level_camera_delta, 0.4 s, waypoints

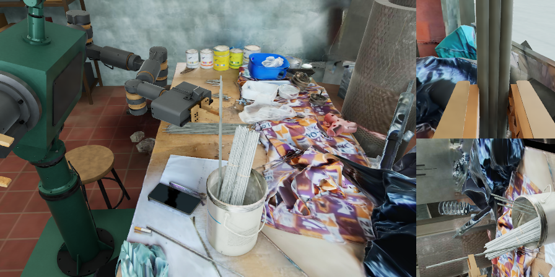R -297 276 329, 92 39 3, -39 92 -3, 72. L 21 379 624, 84 3 -55, -55 2 -84, 9. Camera 772, 0 58 81, 100 0 0

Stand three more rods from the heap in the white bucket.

R500500500500500500499 L501574496503500502495
